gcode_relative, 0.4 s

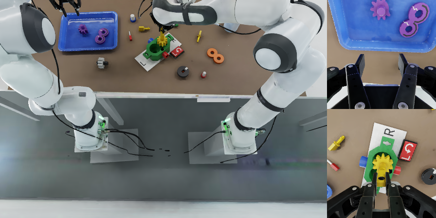R 408 17 166, 4 2 -100, -53 -84 -4, 17. L 472 467 191, -25 -3 -97, 12 -99 0, 58. Camera -281 14 1001, 31 -1 -95, 1 -100 1

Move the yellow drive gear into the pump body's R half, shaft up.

T1 G91 G1 X0.3 Y0.3 Z0.0 A0.0 B0.0 C0.0 S0.0
T2 G91 G1 X0.0 Y0.0 Z0.0 A0.0 B0.0 C0.0 S58.0
